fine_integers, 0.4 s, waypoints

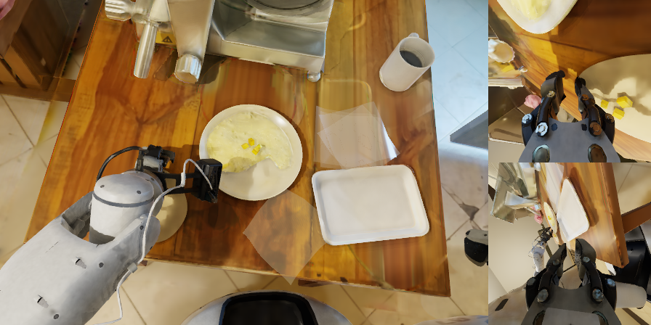R 242 -273 94, 56 64 -52, -39 -35 -85, 15. L 413 277 16, 61 -10 -78, -77 13 -62, 18. Camera 151 197 698, 36 -12 -93, -4 -99 11
24207,-27340,9413,-19779,8156,-3901,1515,41278,27712,1576,-16943,19950,-6907,1792

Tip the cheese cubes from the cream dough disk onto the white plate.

24148,-27310,9413,-19788,8160,-3884,1570,38280,27832,1076,-17095,20125,-6746,1991
